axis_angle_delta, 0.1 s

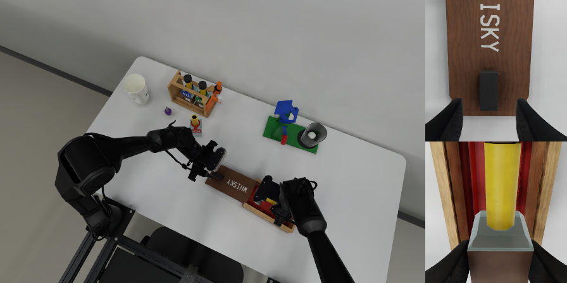R 258 -194 110, 0 -16 -99, 100 -10 1, 44. L 277 58 67, -4 -51 -86, -100 9 -1, 40. Camera 109 -19 869, 31 14 -94, 42 -91 0

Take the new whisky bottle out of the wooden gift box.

right position: -0.2 0.2 1.5; rotation: 0.98 0.03 0.18 2.2; gripper: 0.0
left position: 0.0 0.0 0.0; rotation: 0.25 -0.60 0.76 0.1; gripper: 4.0
